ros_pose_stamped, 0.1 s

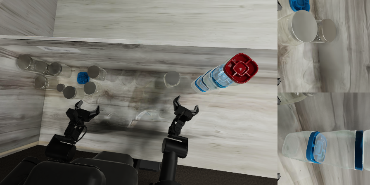R 333 -367 102, 84 -39 -36, -42 -91 0, 107. L 263 220 148, 82 -14 -56, -17 -99 0, 107. Camera 296 -165 949, 6 12 -99, 9 -99 -12
right_pose: {position: {x: 0.3325, y: -0.3669, z: 0.1021}, orientation: {x: 0.807, y: -0.178, z: 0.550, w: 0.123}}
right_gripper: {position: 0.1066}
left_pose: {position: {x: 0.2633, y: 0.2200, z: 0.1483}, orientation: {x: 0.880, y: -0.075, z: 0.468, w: 0.041}}
left_gripper: {position: 0.1066}

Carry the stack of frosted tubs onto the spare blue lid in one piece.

right_pose: {position: {x: 0.3497, y: -0.3691, z: 0.0948}, orientation: {x: 0.780, y: -0.227, z: 0.560, w: 0.161}}
